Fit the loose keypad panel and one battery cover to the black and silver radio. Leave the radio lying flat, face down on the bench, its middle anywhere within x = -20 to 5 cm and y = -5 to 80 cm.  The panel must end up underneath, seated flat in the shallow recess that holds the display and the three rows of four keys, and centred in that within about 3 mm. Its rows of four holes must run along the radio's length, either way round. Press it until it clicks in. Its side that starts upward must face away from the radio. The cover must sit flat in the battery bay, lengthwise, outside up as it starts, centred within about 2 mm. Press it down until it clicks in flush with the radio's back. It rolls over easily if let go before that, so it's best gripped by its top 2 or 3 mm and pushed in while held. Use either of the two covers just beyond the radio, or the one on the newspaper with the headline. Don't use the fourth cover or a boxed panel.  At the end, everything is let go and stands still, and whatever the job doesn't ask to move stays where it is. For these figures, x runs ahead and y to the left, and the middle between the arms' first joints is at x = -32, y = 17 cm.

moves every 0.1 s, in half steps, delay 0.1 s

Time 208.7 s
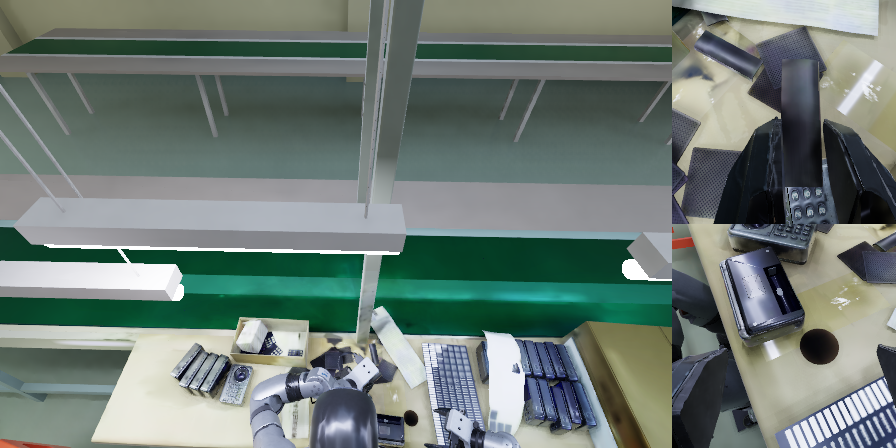C546 R565748302425557534542501591079e585707243 L530754332557570542559501419021e461728314

L502498455500544500500
L501500457501544502500
L501502457501544502500
L500504459501544502500
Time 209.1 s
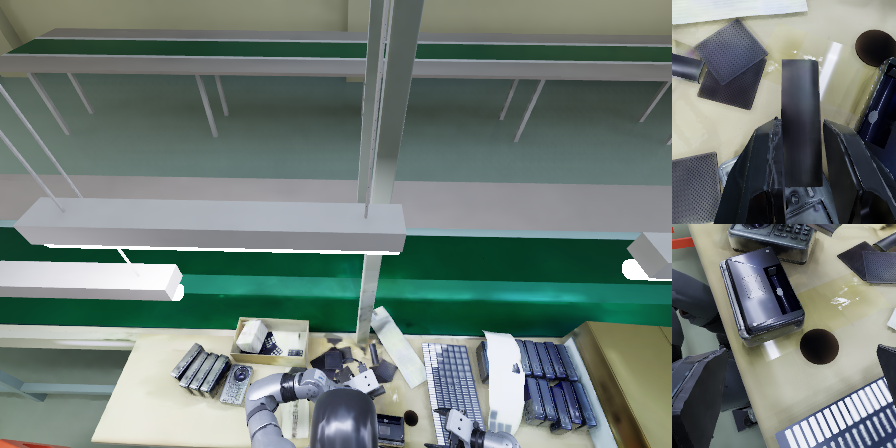C546 R565748302425557534542501591079e585707243 L531754323567570524534500406021e458726314

L498504463501540502500
L499504470501534502500
L498506476501528502500
L498506488501516502500
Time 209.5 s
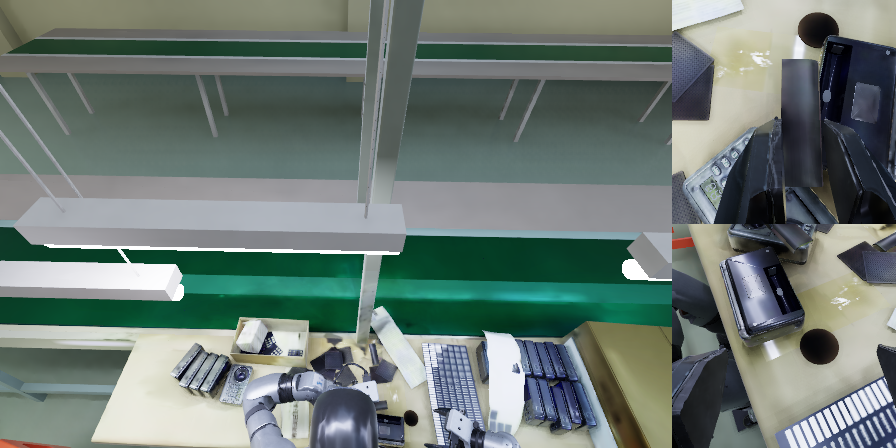C546 R565748302425557534542501591079e585707243 L531755316571571506510499400021e457725314

L498504491501512502500
L501502492500510500500
L500502490500512500500
L499502493502510499500
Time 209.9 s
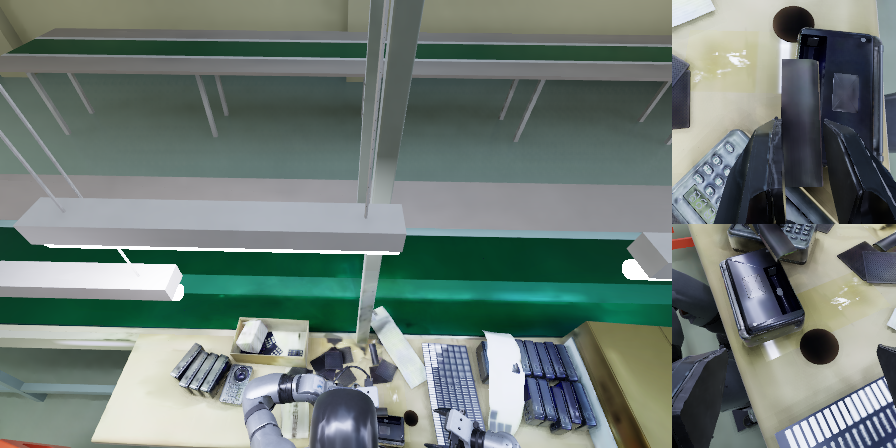C546 R565748302425557534542501591079e585707243 L531755312570571499500499400021e457724314

L499502496502510499500
L501500494500510500500
L501500494500508500500
hold
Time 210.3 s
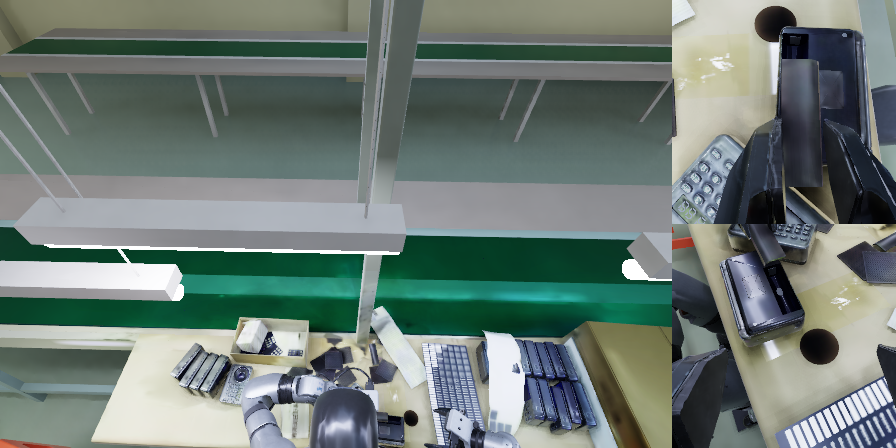C546 R565748302425557534542501591079e585707243 L531756310570571494493499400021e456723314

hold
L499500506
L499500506
L499500506
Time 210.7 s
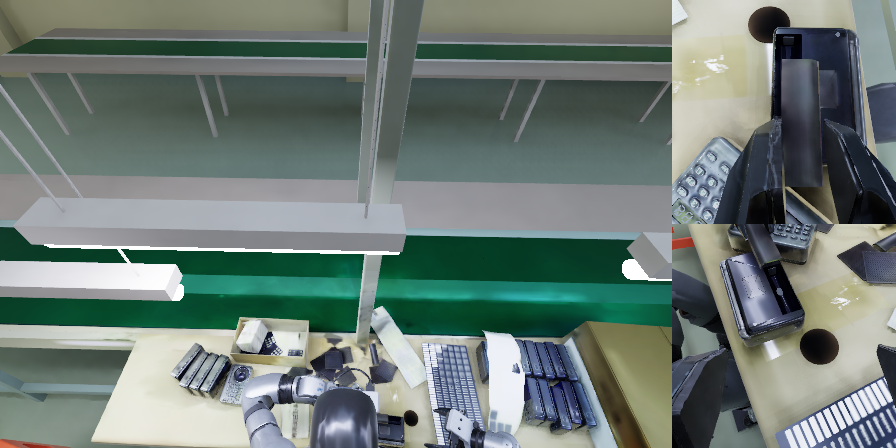C546 R565748302425557534542501591079e585707243 L531756310570571493491500400021e456723314

L501500504
L500500503
L500500503
hold
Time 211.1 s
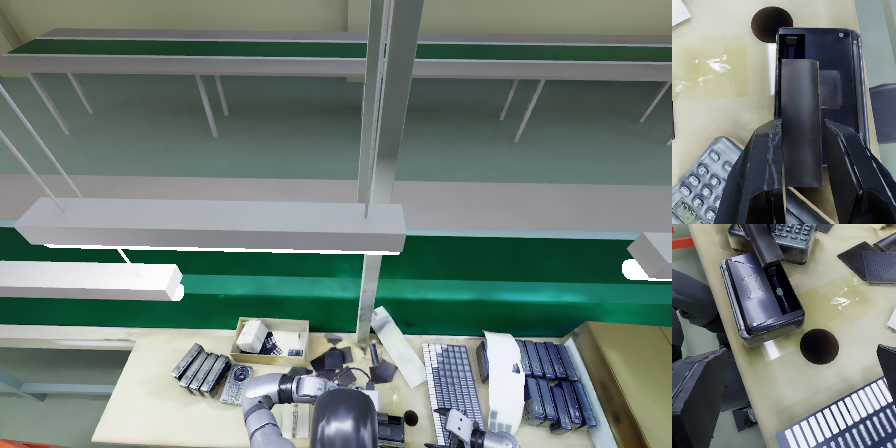C546 R565748302425557534542501591079e585707243 L531756310570571494491499400021e457723315

hold
L525506502
L545512504502502499500
L544514503
L532516507
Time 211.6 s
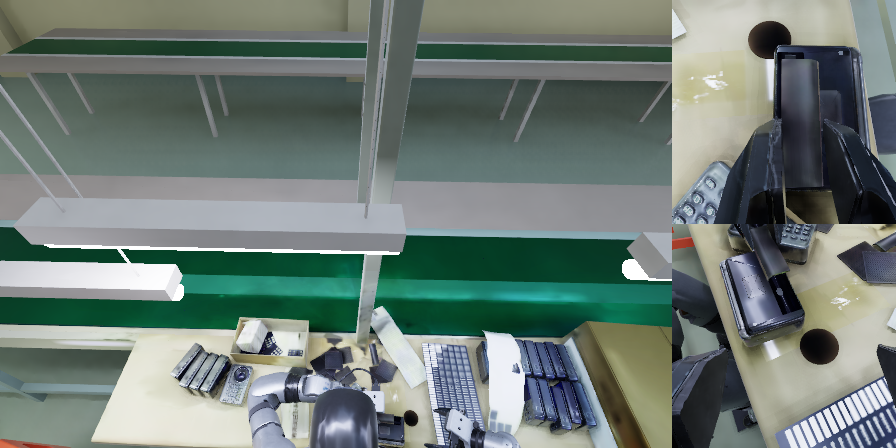C546 R565748302425557534542501591079e585707243 L536757310571570492490499400021e461725316

L531512506
L531510503
L521514503
L510516502
